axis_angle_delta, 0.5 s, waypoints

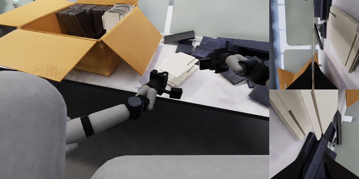R 617 -282 98, 79 25 -56, 53 17 83, 28. L 535 -74 88, 81 -59 -4, -3 2 -100, 2. Base. Camera 65 61 471, 70 1 -72, 0 -100 -1

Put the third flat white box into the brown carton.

right rotation: -0.02 1.00 0.07 0.9; gripper: 2.9
left position: -0.1 -0.2 0.6; rotation: -0.63 -0.76 -0.12 1.4; gripper: 0.0
base: 0.0 0.0 0.0
